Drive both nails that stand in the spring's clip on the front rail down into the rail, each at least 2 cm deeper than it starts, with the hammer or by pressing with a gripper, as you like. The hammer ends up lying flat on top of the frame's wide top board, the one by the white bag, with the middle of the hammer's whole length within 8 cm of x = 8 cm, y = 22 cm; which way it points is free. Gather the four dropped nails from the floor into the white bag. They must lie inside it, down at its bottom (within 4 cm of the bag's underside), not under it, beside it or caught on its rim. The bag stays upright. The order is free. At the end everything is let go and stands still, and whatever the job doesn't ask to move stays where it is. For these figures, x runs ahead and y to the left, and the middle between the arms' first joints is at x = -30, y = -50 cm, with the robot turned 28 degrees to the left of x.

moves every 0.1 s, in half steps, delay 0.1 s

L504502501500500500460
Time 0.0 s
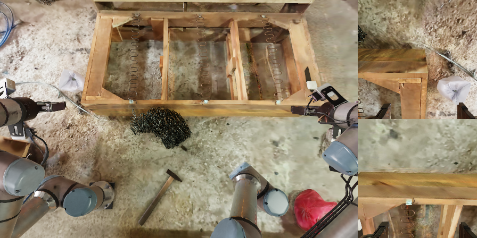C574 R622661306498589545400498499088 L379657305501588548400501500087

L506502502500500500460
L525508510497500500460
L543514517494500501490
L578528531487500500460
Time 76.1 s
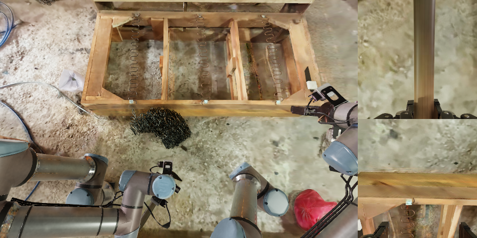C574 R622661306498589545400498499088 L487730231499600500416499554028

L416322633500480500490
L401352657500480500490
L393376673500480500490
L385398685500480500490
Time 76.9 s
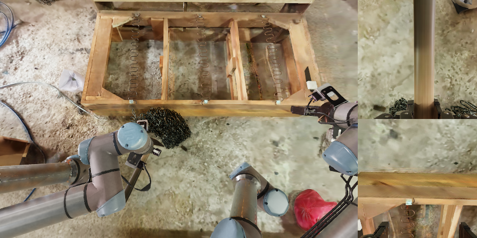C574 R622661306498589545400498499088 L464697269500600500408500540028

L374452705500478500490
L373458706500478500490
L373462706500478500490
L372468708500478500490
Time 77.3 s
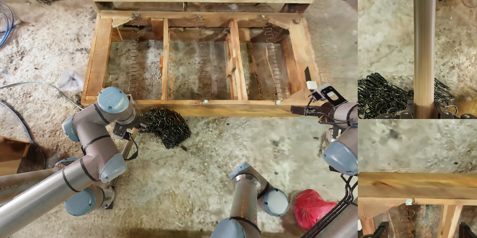C574 R622661306498589545400498499088 L450692294500600499405500531028

L372474708500478500490
L370480710500480500490
L370486710502480501490
L370492710502480501490
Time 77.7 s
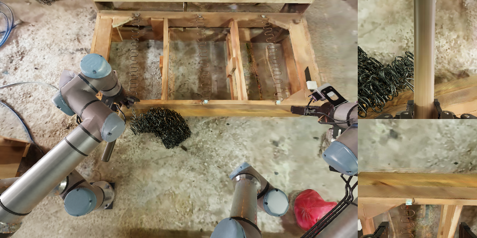C574 R622661306498589545400498499088 L435688319500600499403500522028

L370498710502480501490
L372504708500480500490
L370510707500482500490
L370516707500482500490
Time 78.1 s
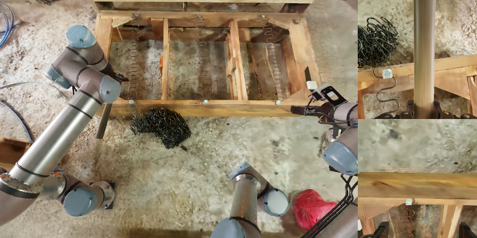C574 R622661306498589545400498499088 L420688344500600500401500514028

L370520707500482500490
L372524708500484500490
L372528708500484500490
L375528701500486500490
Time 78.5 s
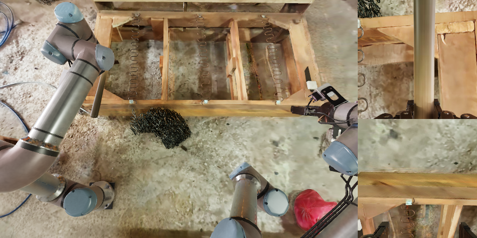C574 R622661306498589545400498499088 L406690370500600500400500507028

L380528694500488500490
L395526667500490500490
L411522642500492500490
L434516601
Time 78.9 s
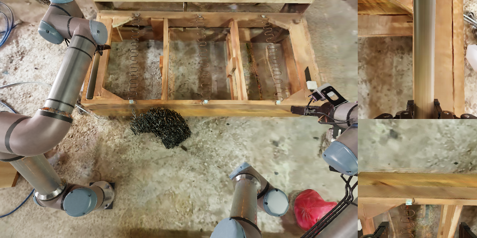C574 R622661306498589545400498499088 L392693393500600500400500501028

L455512567
L472506540
L483502520
L492500509
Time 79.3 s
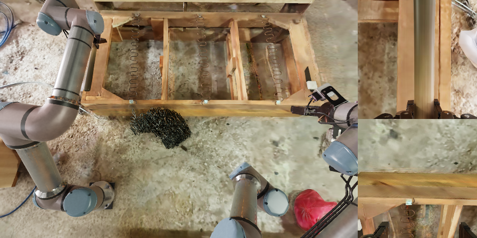C574 R622661306498589545400498499088 L385695403500600500400500500028

L495500503
hold
hold
hold
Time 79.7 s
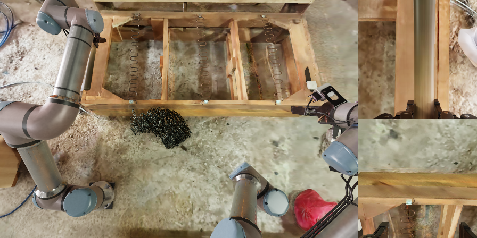C574 R622661306498589545400498499088 L385695404500600500400500500028

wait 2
L500504500
L500508500
L500526500
L502546501
L500554500
L500556500
L501546498
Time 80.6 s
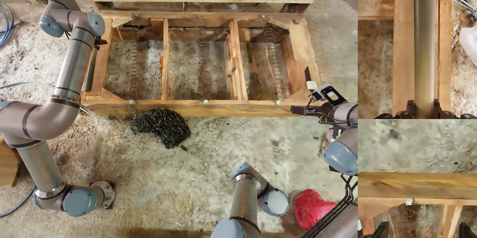C574 R622661306498589545400498499088 L385700404500600499400500500028

L501536498
L501526498
L501516498
L501508498
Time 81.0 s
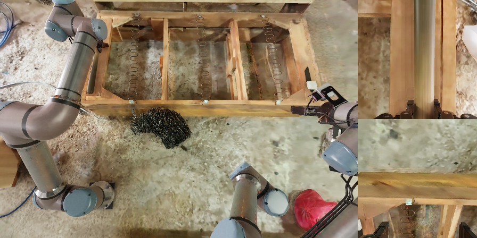C574 R622661306498589545400498499088 L385705404500600499400500500028

hold
L500502500500500500524
L500502500500500500524
L500502500500500500524
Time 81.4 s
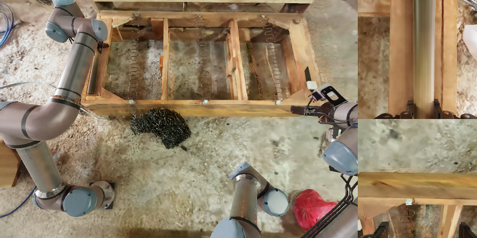C574 R622661306498589545400498499088 L384706404500600500400500500028

L500502500500500500524
L501502498500500500520
hold
hold
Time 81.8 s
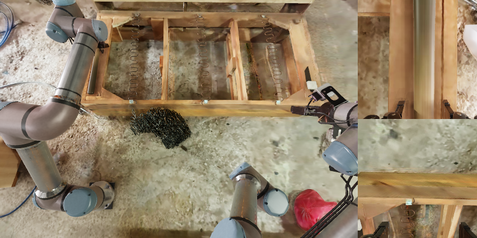C574 R622661306498589545400498499088 L384706404500600499400500500052

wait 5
L499496502
L499492502
L499470502
L499448502
L501408493500500500535
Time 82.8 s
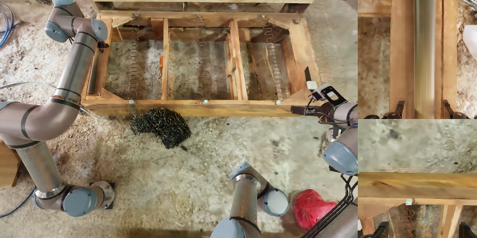C574 R622661306498589545400498499088 L385705404500600500400500500052

L500376484500500500535
L500354466500500500535
L499340448500500500535
L500352443500500500522
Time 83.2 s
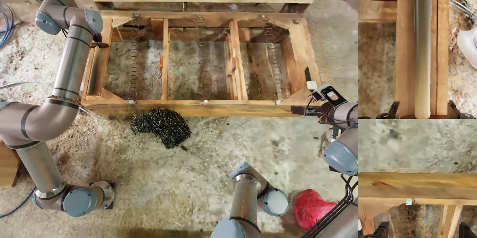C574 R622661306498589545400498499088 L385692402500600500400500500073

L500372443500500500505
L500408456
L500438469
L500462482
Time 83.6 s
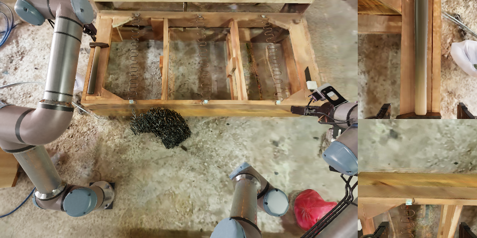C574 R622661306498589545400498499088 L385676396500600500400500500087

L499480489
L499490494
L500494497
hold
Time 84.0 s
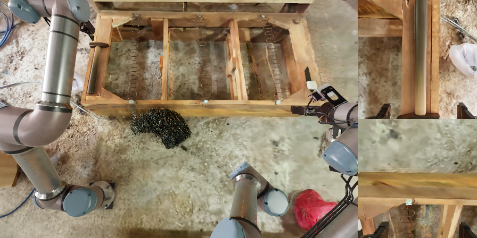C574 R622661306498589545400498499088 L385673394500600500400500500087

hold
hold
hold
hold
